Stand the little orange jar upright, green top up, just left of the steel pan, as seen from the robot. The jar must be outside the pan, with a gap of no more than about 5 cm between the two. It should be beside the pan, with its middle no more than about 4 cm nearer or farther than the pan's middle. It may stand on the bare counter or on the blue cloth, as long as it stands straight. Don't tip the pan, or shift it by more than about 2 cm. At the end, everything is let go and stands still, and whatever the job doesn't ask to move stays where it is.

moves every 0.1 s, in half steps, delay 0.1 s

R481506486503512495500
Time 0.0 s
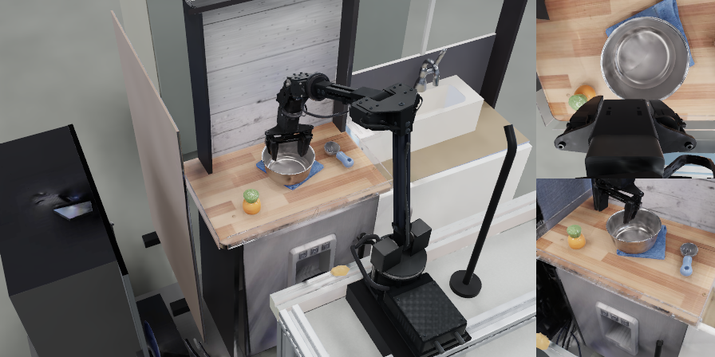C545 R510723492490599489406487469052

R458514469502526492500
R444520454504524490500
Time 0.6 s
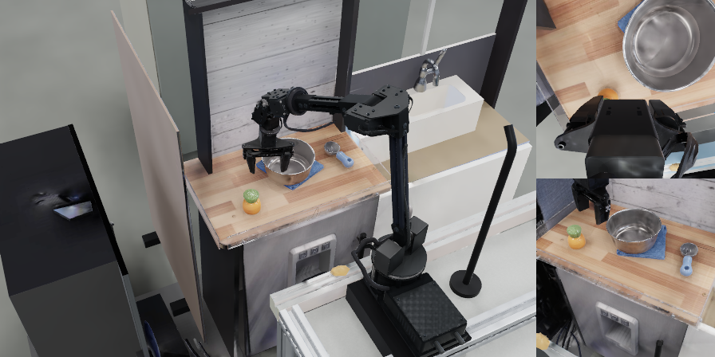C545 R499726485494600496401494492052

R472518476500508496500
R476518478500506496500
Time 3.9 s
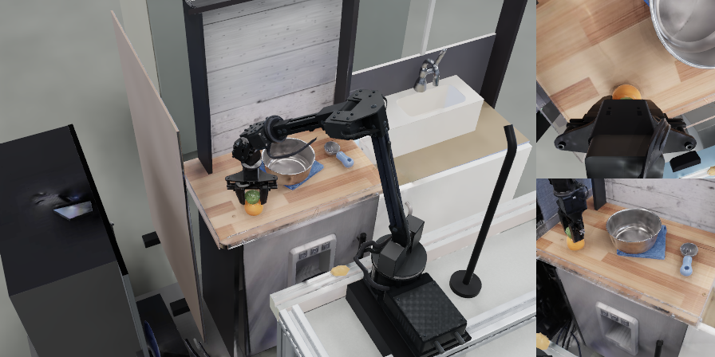C545 R493738476501600497400502504031

R490446520504500505490
R495474511504500505490
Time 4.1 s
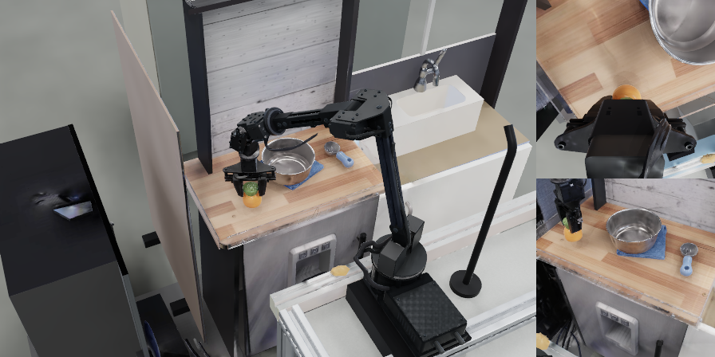C545 R491732477501600497400501503031

R498490503
R497490505
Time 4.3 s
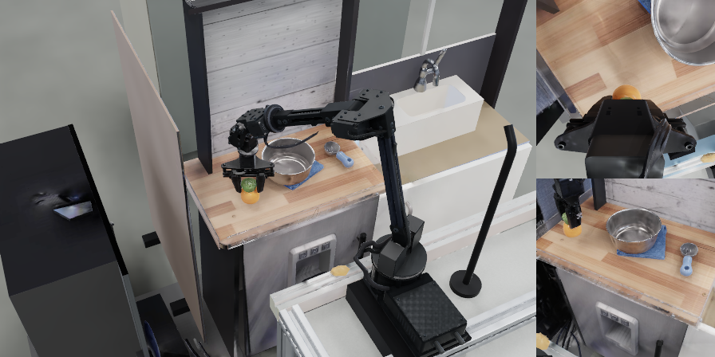C545 R491731477500600498400500503031

R499490506
R500492504
R498492503
R498494503
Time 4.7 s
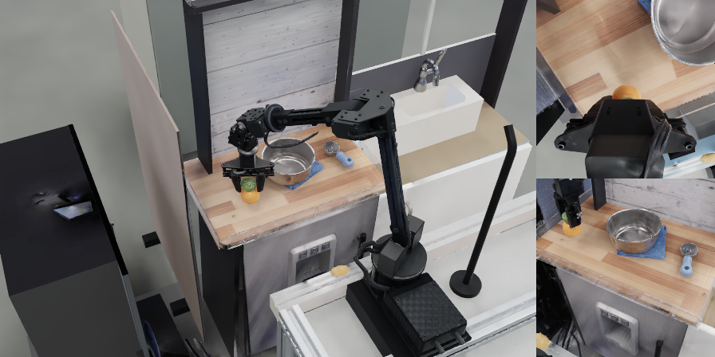C545 R491731477500600498400500502031

hold
hold
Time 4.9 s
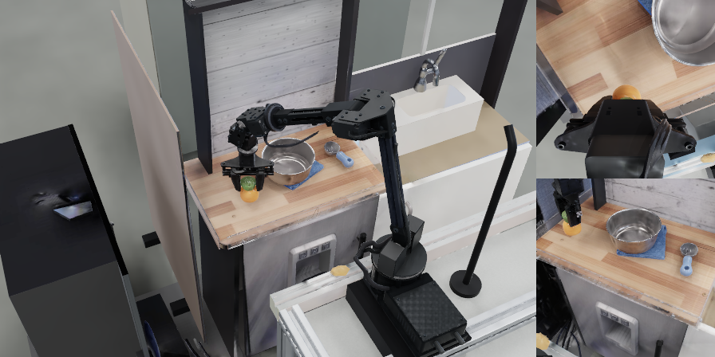C545 R490730477499600498400499502031

hold
R495500523500508500490
R491500546500516500490
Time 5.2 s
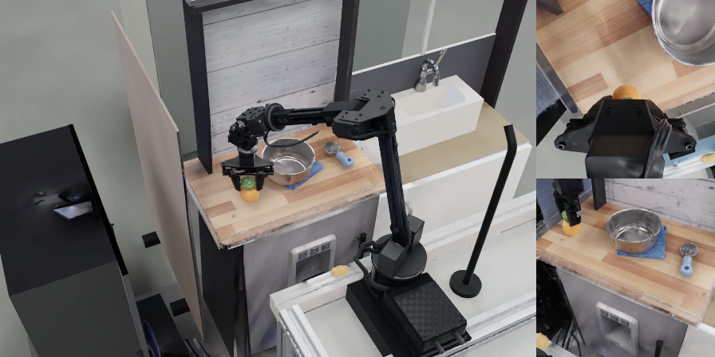C545 R490729478499600498400499502031

R492518556500520500490
R499538551498520496490
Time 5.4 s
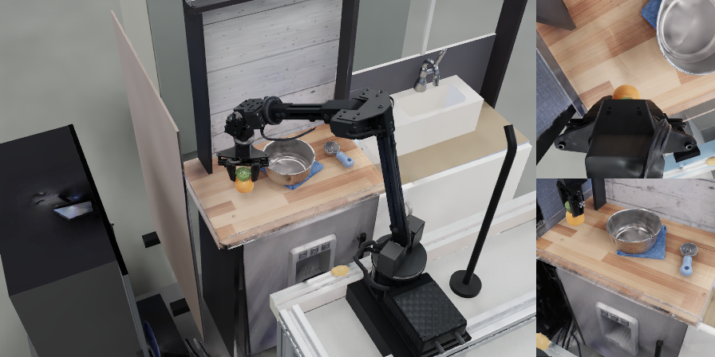C545 R488728482497600500400497506031

R500542542498516496490
R500534535498512499490
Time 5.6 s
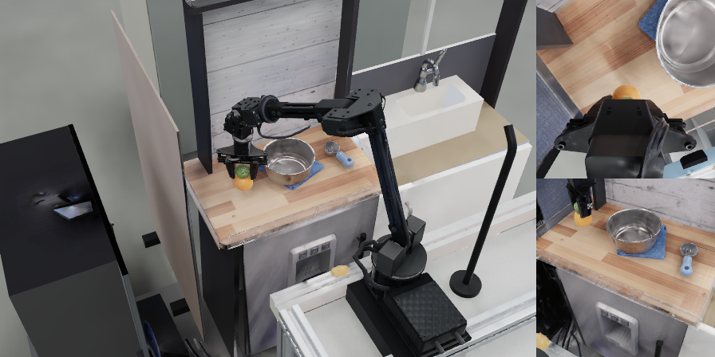C545 R487731487498600499401498512031

R501524522498508499490
R503522511500506500490
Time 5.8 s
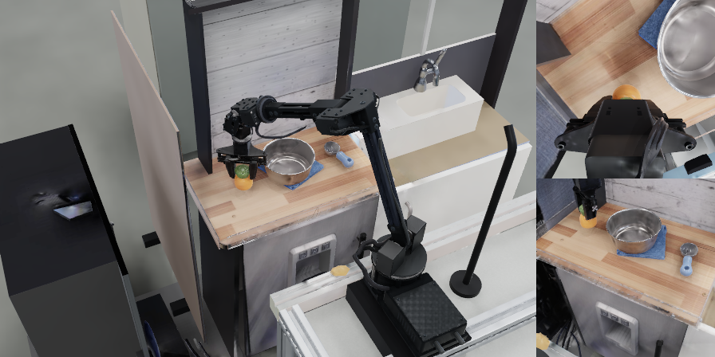C545 R487733489499600499401499514031

R501526506
R502526504
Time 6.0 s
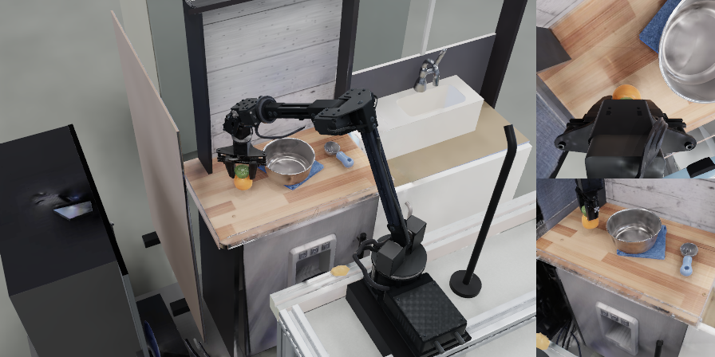C545 R487734490498600499401498515031

R506528501499506497490
R505526503498506499490
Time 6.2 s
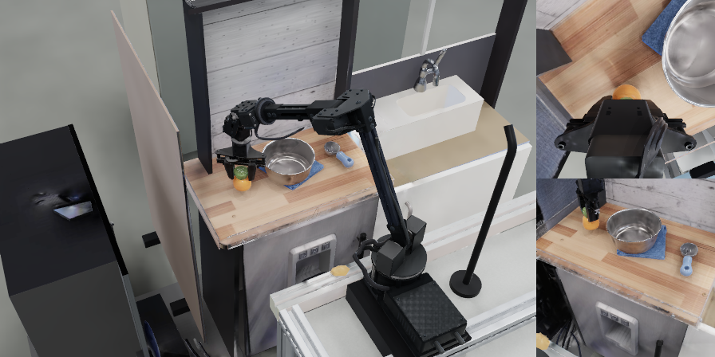C545 R487736491497600500401498516031

R504526500
R504526500
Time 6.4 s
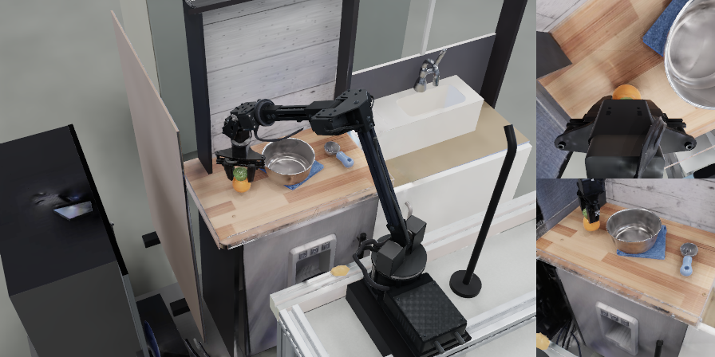C545 R486737491497600500401497517031

R506520501
R507516500
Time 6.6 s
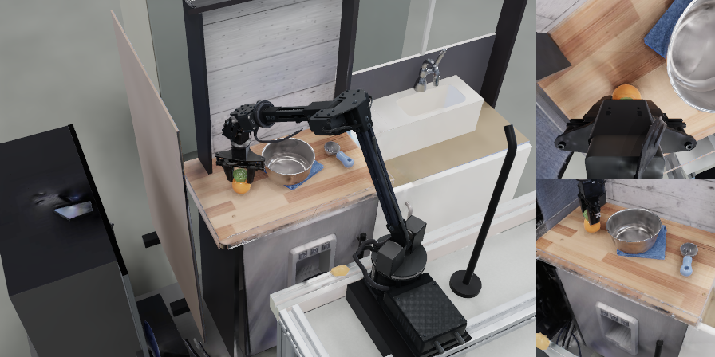C545 R486738491497600500401497517031

R507512500
R507512500
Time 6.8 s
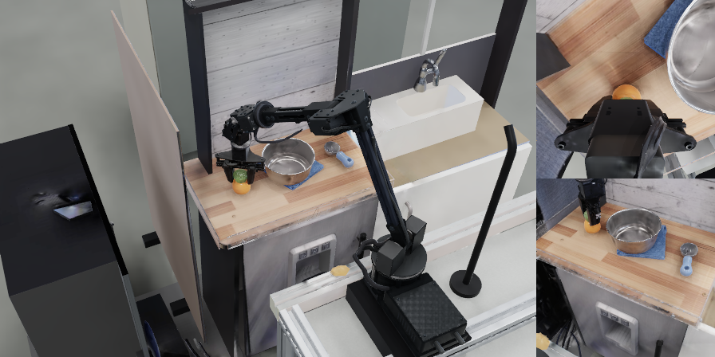C545 R486739491497600500401497517031

R507512500
R506508499
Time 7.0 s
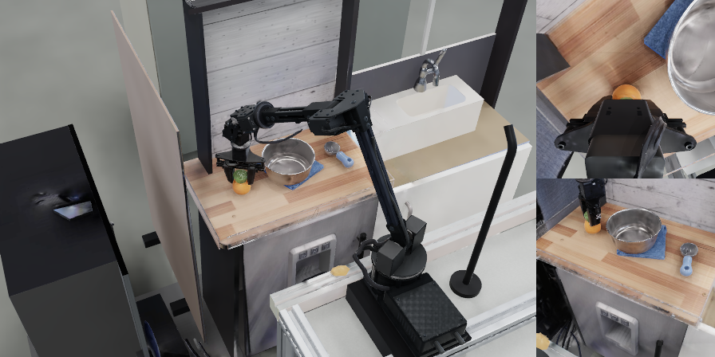C545 R486739491497600500401497517031

R504504500
R503504499
